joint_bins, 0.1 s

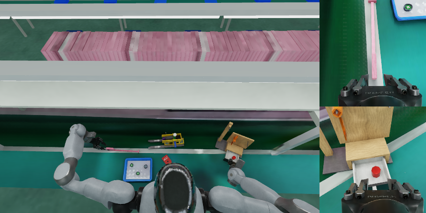R joints 6 -10 -91 125 106 11 46, 319 -513 79, 54 -36 -76, -57 -82 -1, 42. L joints 20 -17 32 -58 -15 -22 81, 414 523 69, -2 -41 -91, -100 5 0, 33. Camera -81 37 1383, 57 3 -82, 2 -100 -2

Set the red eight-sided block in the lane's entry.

133 137 131 121 144 129 137 104 128 128 128 128 128 128 128 86
